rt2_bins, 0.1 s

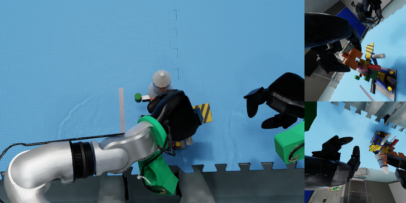R 284 -208 189, -16 34 -93, 66 73 15, 23, tips -2 67 133, -3 98 132, -43 38 56. L 297 -19 190, 51 18 -84, -14 98 13, 56, tips 8 -53 136, 5 -116 137, -37 -38 67. Camera 79 29 1040, 29 -2 -96, -7 -100 0

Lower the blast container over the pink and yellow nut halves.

0 128 128 128 128 128 128 183 128 128 128 128 128 128 128 128 128 128 128 128 128 128 128 229 128 128 128 128 128 128 128 128 128
